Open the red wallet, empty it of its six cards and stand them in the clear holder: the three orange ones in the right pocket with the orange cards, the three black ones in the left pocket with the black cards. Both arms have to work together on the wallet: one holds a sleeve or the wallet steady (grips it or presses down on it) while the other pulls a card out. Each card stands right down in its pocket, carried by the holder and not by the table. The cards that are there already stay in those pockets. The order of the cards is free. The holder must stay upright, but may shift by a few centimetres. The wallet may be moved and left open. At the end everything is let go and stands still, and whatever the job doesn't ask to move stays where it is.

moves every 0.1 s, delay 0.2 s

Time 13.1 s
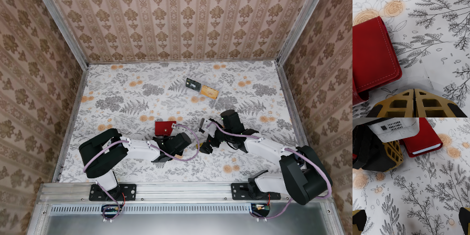C560 R519721352427563527534500594094 L492736355517574565593509465000

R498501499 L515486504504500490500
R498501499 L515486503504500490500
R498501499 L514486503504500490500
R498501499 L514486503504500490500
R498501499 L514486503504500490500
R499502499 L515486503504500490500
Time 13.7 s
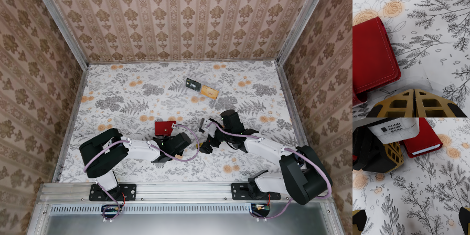C560 R518721352427563527535500594094 L493736356518573566593508465000

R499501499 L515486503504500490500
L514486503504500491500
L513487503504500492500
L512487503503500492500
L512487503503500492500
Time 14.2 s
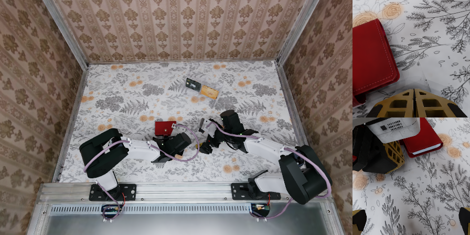C560 R518722352427563527535501594094 L493736356519573566594507465000

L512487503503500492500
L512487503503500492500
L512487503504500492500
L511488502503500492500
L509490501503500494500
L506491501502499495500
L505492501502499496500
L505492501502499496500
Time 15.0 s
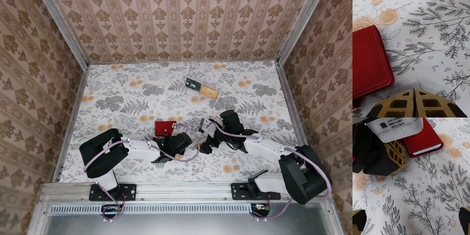C560 R518722352427563527535501594094 L495735356522571567594504465000

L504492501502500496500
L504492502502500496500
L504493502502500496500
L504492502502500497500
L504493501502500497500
